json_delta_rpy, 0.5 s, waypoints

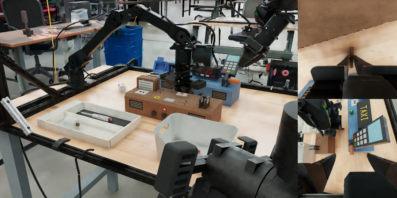R 162 -201 161, -20 50 -84, 96 -6 -27, 79. L 73 -3 22, 0 0 -100, 27 96 0, 10. Camera -844 -372 426, 81 45 -38, 49 -87 -1

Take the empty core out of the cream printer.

{"right": {"position": {"x": 0.1, "y": 0.2, "z": 0.1}, "rotation": {"roll": 0.0, "pitch": -0.1, "yaw": 0.0}, "grip": 1.00}, "left": {"position": {"x": 0.1, "y": 0.6, "z": -6.9}, "rotation": {"roll": 0.2, "pitch": 0.0, "yaw": 0.2}, "grip": 0.28}}
